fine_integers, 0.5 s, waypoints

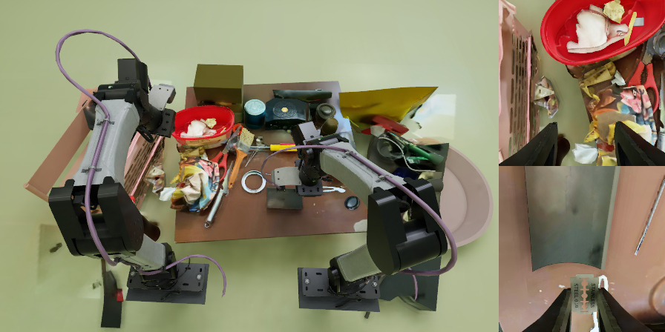R 252 -137 81, 8 3 -100, 99 7 8, 17. L 359 255 214, 42 -7 -91, -18 -98 -1, 39. Camera -107 9 850, 48 1 -87, 4 -100 0
25214,-13733,8101,21142,22630,1173,1745,35861,25519,21401,30222,-2829,6694,3944

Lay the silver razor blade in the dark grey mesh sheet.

24656,-9052,4897,22307,22174,15,1390,35860,25519,21404,30214,-2834,6716,3992
